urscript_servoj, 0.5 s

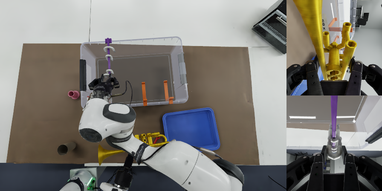R joints 29 40 29 -69 -66 127 -105, 639 182 240, 73 6 -68, -9 100 -1, 35. L joints 2 -56 -89 -149 -128 193 -37, 297 42 207, 89 -28 -37, 35 -11 93, 57. Camera 460 4 891, 13 -1 -99, 1 -100 1
servoj([0.5097, 0.7063, 0.4998, -1.1991, -1.1571, 2.2239, -1.8343]) # right
rq_move(154) # right
servoj([0.0418, -0.9763, -1.5531, -2.5986, -2.2370, 3.3758, -0.6537]) # left
rq_move(92) # left

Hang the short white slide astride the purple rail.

servoj([0.5197, 0.6785, 0.4602, -1.2850, -1.2304, 2.2802, -1.7162]) # right
rq_move(255) # right
servoj([0.0427, -0.9763, -1.5531, -2.5986, -2.2369, 3.3758, -0.6537]) # left
rq_move(209) # left
